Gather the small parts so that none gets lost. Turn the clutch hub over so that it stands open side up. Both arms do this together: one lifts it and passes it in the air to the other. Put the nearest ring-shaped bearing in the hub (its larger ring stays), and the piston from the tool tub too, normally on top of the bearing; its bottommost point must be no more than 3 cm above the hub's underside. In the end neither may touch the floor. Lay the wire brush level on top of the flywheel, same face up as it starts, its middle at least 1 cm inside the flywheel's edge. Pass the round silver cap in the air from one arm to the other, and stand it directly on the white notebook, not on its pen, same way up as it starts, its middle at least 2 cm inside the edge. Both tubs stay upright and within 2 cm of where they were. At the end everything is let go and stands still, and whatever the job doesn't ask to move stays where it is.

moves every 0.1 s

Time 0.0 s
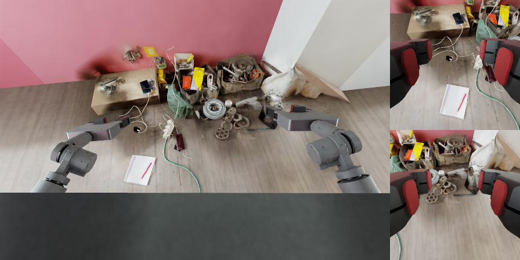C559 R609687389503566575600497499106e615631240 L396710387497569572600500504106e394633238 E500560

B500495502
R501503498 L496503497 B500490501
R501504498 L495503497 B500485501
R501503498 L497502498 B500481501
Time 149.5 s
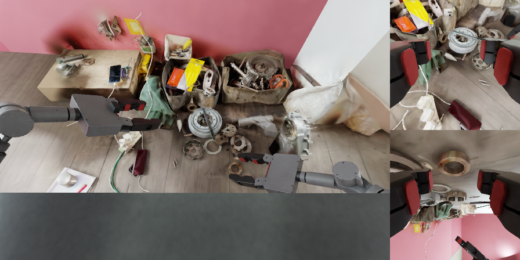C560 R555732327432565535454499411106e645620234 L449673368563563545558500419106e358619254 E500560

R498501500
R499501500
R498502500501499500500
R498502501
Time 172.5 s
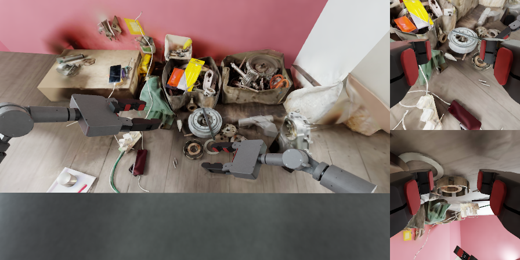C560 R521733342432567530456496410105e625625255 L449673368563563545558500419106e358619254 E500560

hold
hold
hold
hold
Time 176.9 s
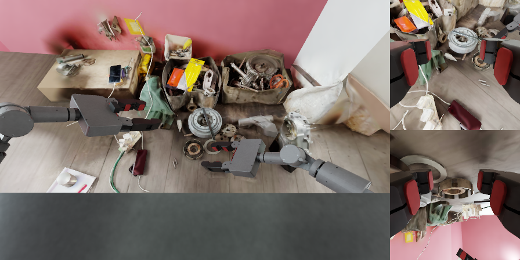C560 R521736344432567530455495411105e622625258 L449673368563563545558500419106e358619254 E500560

R503500496
R504500495
R503500495
R503501496
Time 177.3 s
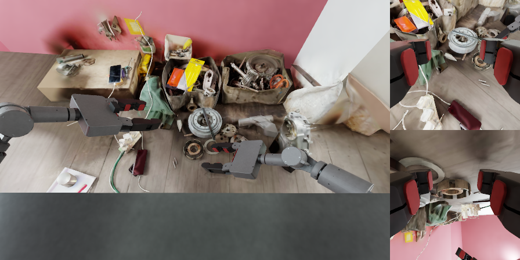C560 R521735342432567530455494411105e624626256 L449673368563563545558500419106e358619254 E500560

R503502497
R503502496
R503500496
R502500497
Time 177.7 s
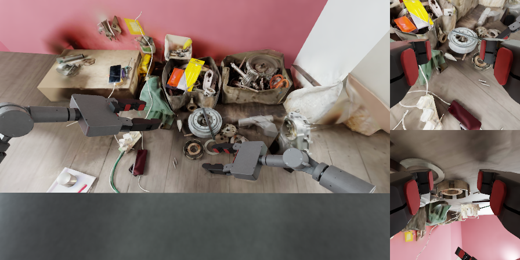C560 R522736341432567530455495411105e624626255 L449673368563563545558500419106e358619254 E500560

R502501498
R502500497
R502500496
R502500497
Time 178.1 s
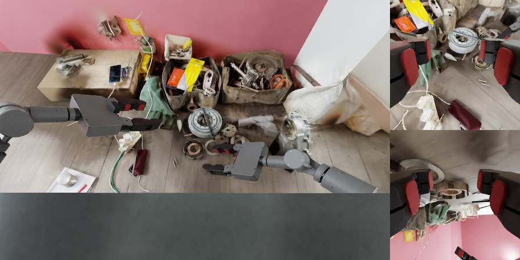C560 R523735340432567531455495411105e625626254 L449673368563563545558500419106e358619254 E500560

R501500498
R502501498
R502500498
R502500497
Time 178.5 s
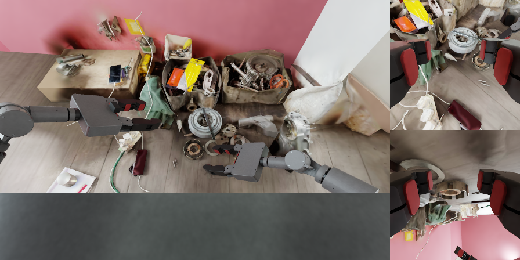C560 R523735340432566531455495411106e626626253 L449673368563563545558500419106e358619254 E500560

R502500497
R502500497
R502500497
R502500497
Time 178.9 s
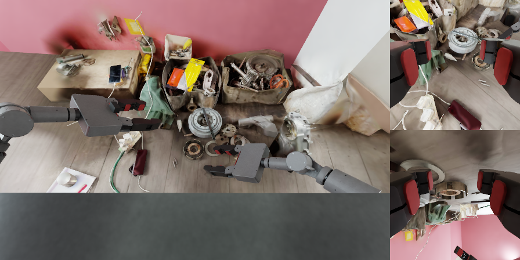C560 R524735339432566531455495411105e627626252 L449673368563563545558500419106e358619254 E500560

R502501498
hold
hold
hold
R500500500
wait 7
R502500498
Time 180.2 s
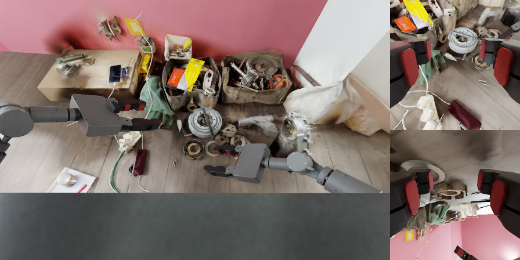C560 R524735339432566531455495411105e627626252 L449673368563563545558500419106e358619254 E500560

R503500497
R503500495
R503500495
R504500495
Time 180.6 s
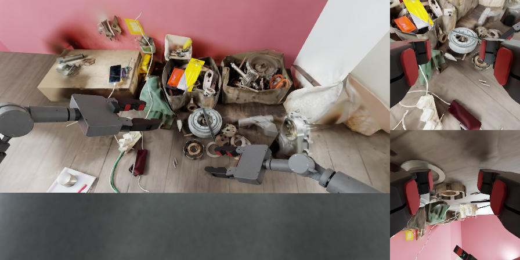C560 R526735337432566531455495411105e629626250 L449673368563563545558500419106e358619254 E500560

R503500495
R503500496
R502500497
R500492500
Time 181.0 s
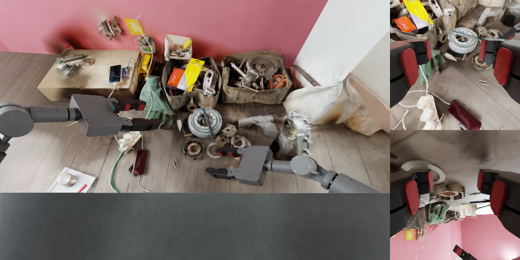C560 R527735336432566531455495411105e630626249 L449673368563563545558500419106e358619254 E500560

R499484502
R513483506500505499500
R526484509500510499500
R533487510500513499500
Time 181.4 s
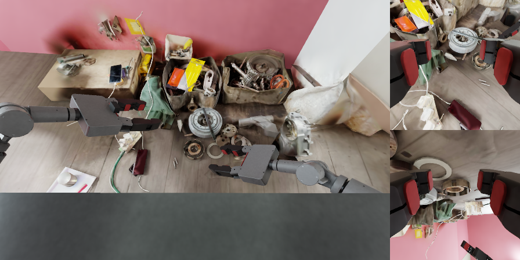C560 R533729337436568536446493416105e635624243 L449673368563563545558500419106e358619254 E500560

R539490511500514498500
R539492510499514497500
R538491511499514497500
R535496512500512498500
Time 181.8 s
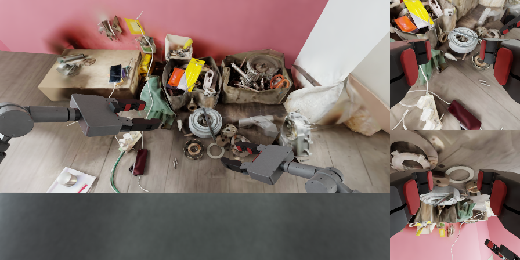C560 R550725343447570548429495430105e636625230 L449673368563563545558500419106e358619254 E500560

R528500509499509499500
R518505507499505499500
R511509505
R505505503
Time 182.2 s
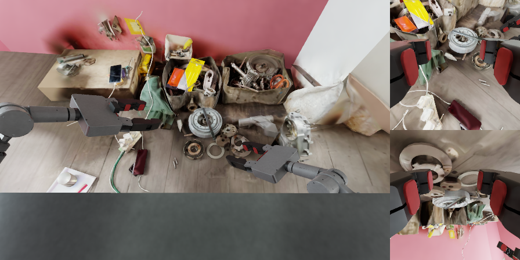C560 R557728345451571551424494435105e635626228 L449673368563563545558500419106e358619254 E500560

hold
hold
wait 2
R500507500501499501500
R500514500
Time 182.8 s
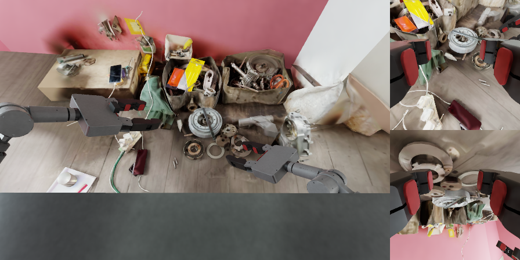C560 R557728346450570551425494435105e636625229 L449673368563563545558500419106e358619254 E500560

R500514501
R499513500
R500509501
R500508500
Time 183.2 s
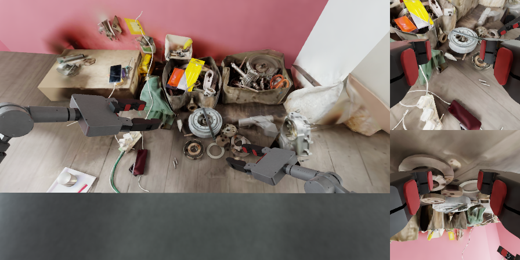C560 R558735346450570551425494434105e636625231 L449673368563563545558500419106e358619254 E500560

R499504499
R500500498
R499500495
R499500493
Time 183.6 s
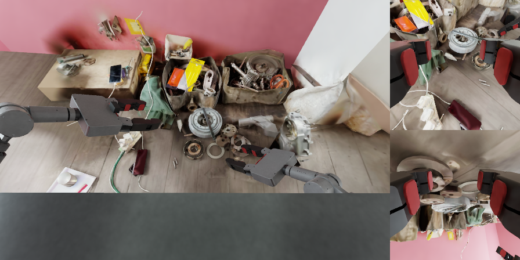C560 R557735345450570551425495434105e635626231 L449673368563563545558500419106e358619254 E500560

R500500493
R500500492
R499500491
R499501490
